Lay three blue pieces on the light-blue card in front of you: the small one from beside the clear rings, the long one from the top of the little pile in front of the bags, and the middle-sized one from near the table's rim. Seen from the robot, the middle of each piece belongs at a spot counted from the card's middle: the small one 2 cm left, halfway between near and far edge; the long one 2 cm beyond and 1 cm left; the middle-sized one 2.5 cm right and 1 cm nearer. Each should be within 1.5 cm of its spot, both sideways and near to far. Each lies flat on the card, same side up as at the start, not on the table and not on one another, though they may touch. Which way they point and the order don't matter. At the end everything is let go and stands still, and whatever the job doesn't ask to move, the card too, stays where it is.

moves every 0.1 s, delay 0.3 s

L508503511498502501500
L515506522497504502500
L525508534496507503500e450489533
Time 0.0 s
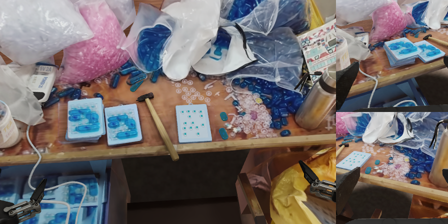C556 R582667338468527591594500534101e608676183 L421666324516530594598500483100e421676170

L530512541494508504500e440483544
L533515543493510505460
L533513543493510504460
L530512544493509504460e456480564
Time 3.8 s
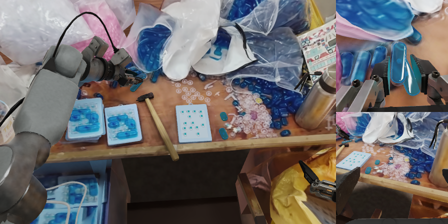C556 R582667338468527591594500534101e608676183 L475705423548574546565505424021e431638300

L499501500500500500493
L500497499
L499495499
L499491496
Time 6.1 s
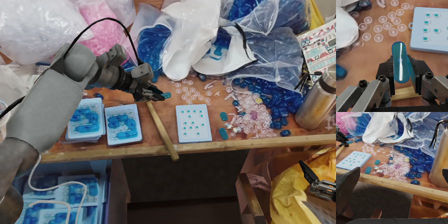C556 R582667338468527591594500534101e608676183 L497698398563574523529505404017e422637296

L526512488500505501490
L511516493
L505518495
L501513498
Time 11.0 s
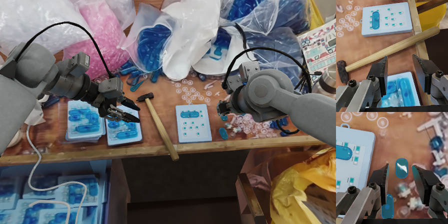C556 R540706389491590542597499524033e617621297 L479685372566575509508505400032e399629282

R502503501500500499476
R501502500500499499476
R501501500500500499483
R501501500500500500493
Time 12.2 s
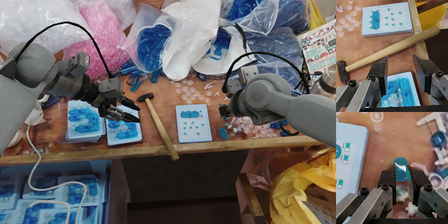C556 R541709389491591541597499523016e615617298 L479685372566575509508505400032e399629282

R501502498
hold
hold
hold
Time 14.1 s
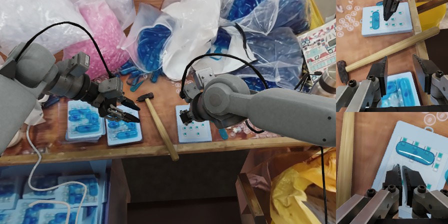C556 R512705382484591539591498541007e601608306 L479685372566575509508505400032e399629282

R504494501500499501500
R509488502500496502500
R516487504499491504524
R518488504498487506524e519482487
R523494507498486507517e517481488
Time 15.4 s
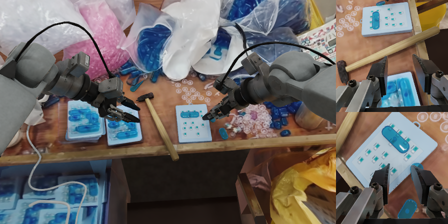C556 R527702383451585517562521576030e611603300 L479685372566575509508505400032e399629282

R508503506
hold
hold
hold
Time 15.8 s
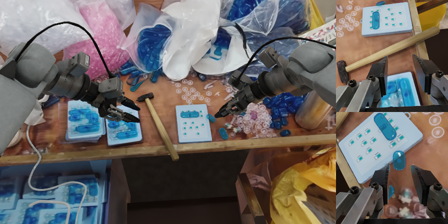C556 R534702386445583510551524583030e607604303 L479685372566575509508505400032e399629282

R494506500500498500500
R488513501501496500500
R489515500501497500500
R493512500
R496507502
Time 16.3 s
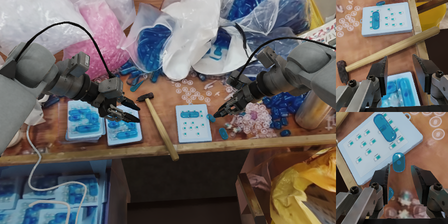C556 R533704386445583509549524584030e606604303 L479685372566575509508505400032e399629282

R496505502
R498502501501500501478
R499501501501500501478
R500501500500500500484e497497501
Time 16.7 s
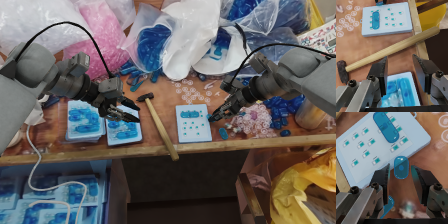C556 R530708386445583508548523585030e603607305 L479685372566575509508505400032e399629282

R500501500500500500492e497497501
R501501500500500499492
R501501500500500500492
R502496500
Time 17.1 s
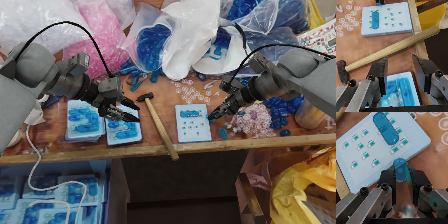C556 R529708386444582509548523585016e603607305 L479685372566575509508505400032e399629282

R503492500
R499481500
R494473500
R494480500
R496491500
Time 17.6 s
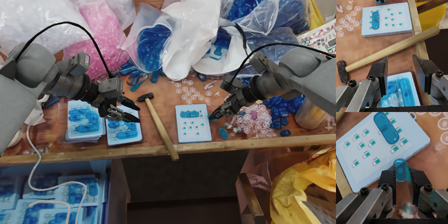C556 R530707386444583509548523585016e603606305 L479685372566575509508505400032e399629282

R499498499
hold
hold
hold
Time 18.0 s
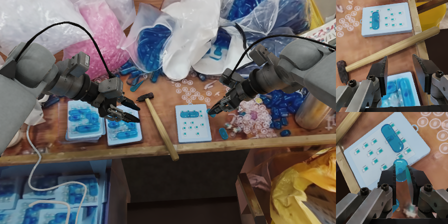C556 R528701386444583509547523585016e604602304 L479685372566575509508505400032e399629282

hold
hold
hold
R493500499499506495490
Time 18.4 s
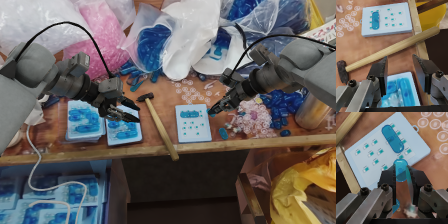C556 R528701386444582509548523585016e603602304 L479685372566575509508505400032e399629282

R486500497498512490490
R477497492497513489490
R476497492497513489490e481478504
R478497493498512489490e465464505
R482499494498512488490
R486501495498513487490
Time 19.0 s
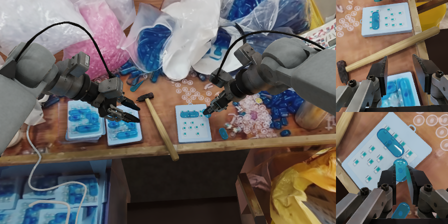C556 R524701386458590515565519573016e600597304 L479685372566575509508505400032e399629282

R487503495498514486490e436464500
R489506496498514486490e431472498
R491509499499513486490
R498512502500509490490
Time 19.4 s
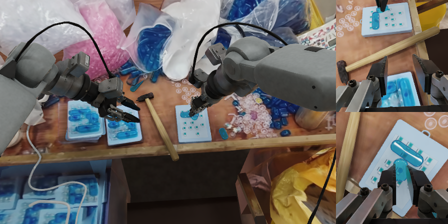C556 R515701383476595517581511557016e582583306 L479685372566575509508505400032e399629282

R502512504501504494490
R505511504500502497490
R499510501
R499505501500500500516e510507504
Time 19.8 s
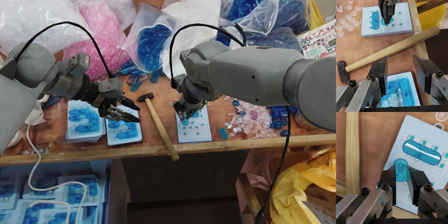C556 R511704381493598517590499544016e558576306 L479685372566575509508505400032e399629282

R500502501500500500516e513506504
R500501500500500500513e510504502
R499500500501500500505e509503502
Re510503502
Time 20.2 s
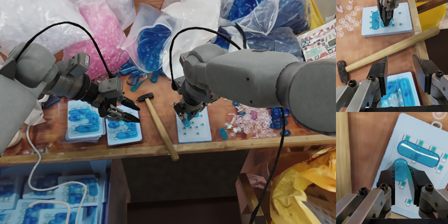C556 R511707382495598517590498543023e557578307 L479685372566575509508505400032e399629282

R498502498
hold
hold
hold
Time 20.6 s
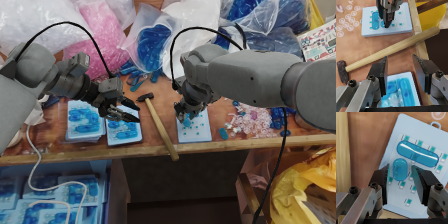C556 R511707382494598517590498543031e559579307 L479685372566575509508505400032e399629282

hold
hold
hold
hold
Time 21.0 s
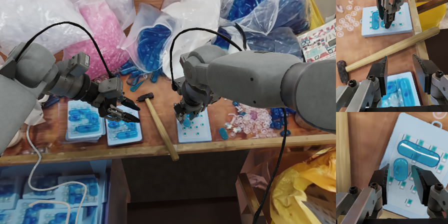C556 R511707382495598518590497543031e559579307 L479685372566575509508505400032e399629282

R500493500
R500486500
R512479496503502501500e502474486
R526477493507505502500e528469484
R542489484509507504500
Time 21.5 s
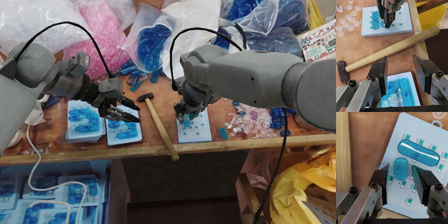C556 R511706382494598517590498543031e560577306 L479685372566575509508505400032e399629282

R545501476509507505500
R548508471508506503500e570497487
R545507474508506503500e575507487
R527505479505504505500
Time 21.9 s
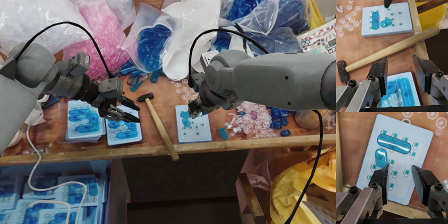C556 R522699380491595530594497535031e570568300 L479685372566575509508505400032e399629282

R517504483503502503500
R510500494
R504501496e511504498
Re508504500
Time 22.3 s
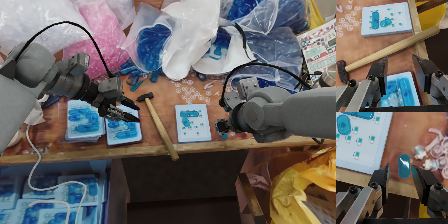C556 R538702372490591541596498528031e592568295 L479685372566575509508505400032e399629282

hold
hold
hold
hold
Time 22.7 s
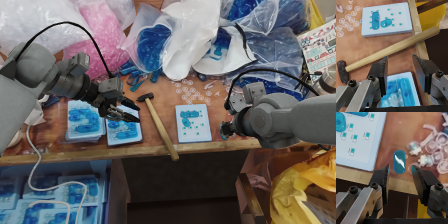C556 R540702371490590542596498527031e596569294 L479685372566575509508505400032e399629282

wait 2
R499509506
R497518512500498500500
R497519510
R499515506e507519508
R499510503e510516505
R499508501
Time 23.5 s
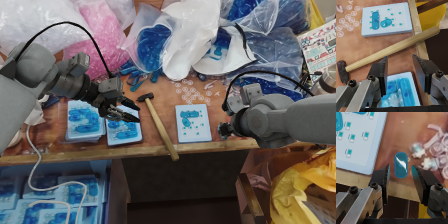C556 R539706373489590541596498529031e595572297 L479685372566575509508505400032e399629282

R499503501500500500477
R500501501500500500477
R501501501500500500484
R501501501500500500493
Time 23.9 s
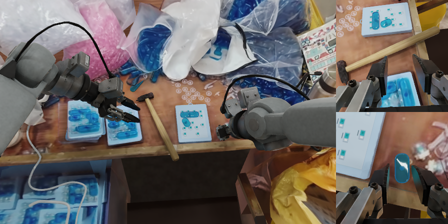C556 R538710374489590542596498529028e597577299 L479685372566575509508505400032e399629282

R500501500500500500493
R500500500500500500493
R500496500
R500491500
R497480502
R493470504e511494491
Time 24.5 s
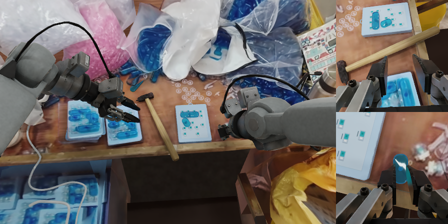C556 R538710374489590541596498529016e597577298 L479685372566575509508505400032e399629282

R493478505e510499494
R495490503
hold
hold
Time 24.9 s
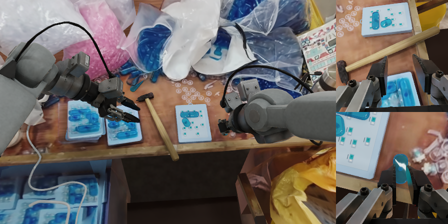C556 R538703374490591541596498529017e598575297 L479685372566575509508505400032e399629282

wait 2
R486497506
R473496512
R464501515
R466508516e484524519
R479513510e496527515
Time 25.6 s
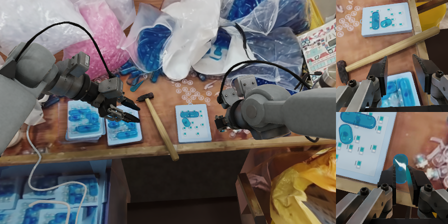C556 R534702376489590541596498529017e597576297 L479685372566575509508505400032e399629282

R490516504
R499513501
R499508501
R499504501e504509502
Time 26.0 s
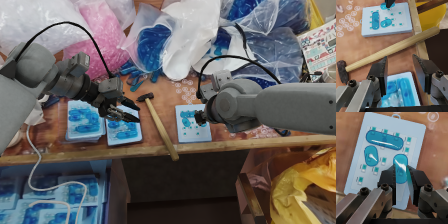C556 R523704381489590542596498529017e592582303 L479685372566575509508505400032e399629282

R499502501e505508501
hold
hold
hold
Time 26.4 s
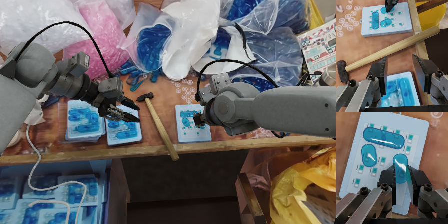C556 R523707381489590542596498529017e592585304 L479685372566575509508505400032e399629282

hold
R501501500500500500516
R501500500500500500516
R500500500500500500512
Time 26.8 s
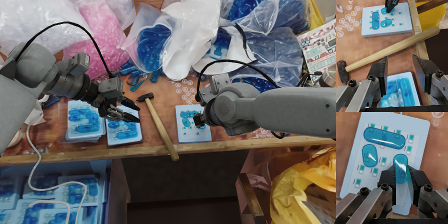C556 R522707381489590542596498529017e592586304 L479685372566575509508505400032e399629282

hold
hold
hold
hold
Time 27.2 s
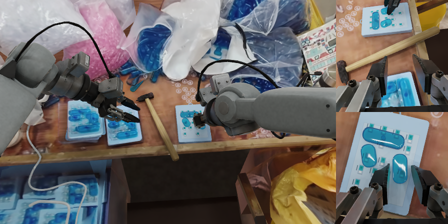C556 R523707381489590542596498529031e593586304 L479685372566575509508505400032e399629282

R500493499
R500486499
R507474497
R515467493e527490484
R530471486e541493477
R539478480
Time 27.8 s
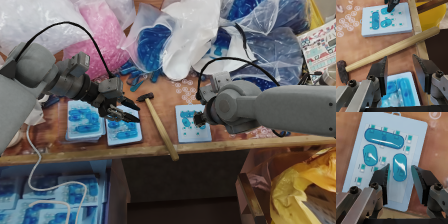C556 R523704380489590541596498529031e595584303 L479685372566575509508505400032e399629282

R543484476
R542486477
R532490481
R522493486
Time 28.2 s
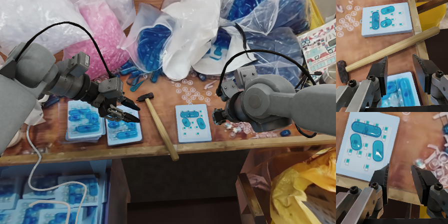C556 R536694374489590542596498529031e609581293 L479685372566575509508505400032e399629282

R510497492
R503499497
hold
hold
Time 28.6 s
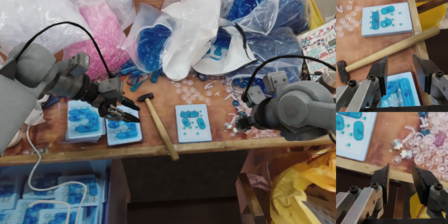C556 R548690368489590542596498529031e620579283 L479685372566575509508505400032e399629282

hold
hold
hold
hold
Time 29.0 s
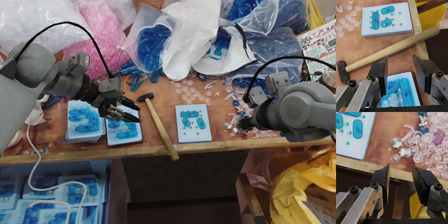C556 R549690368489590542596498529031e621580283 L479685372566575509508505400032e399629282

hold
hold
hold
hold
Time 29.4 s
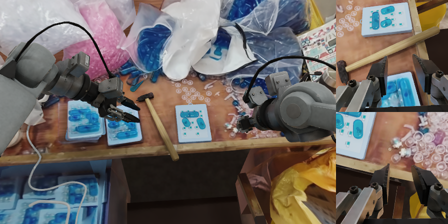C556 R549690367489590542596498529031e621579283 L479685372566575509508505400032e399629282

hold
hold
hold
hold
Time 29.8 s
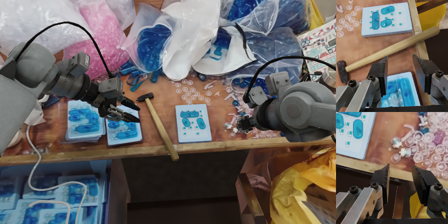C556 R549690367489590542596498529031e621579283 L479685372566575509508505400032e399629282

done
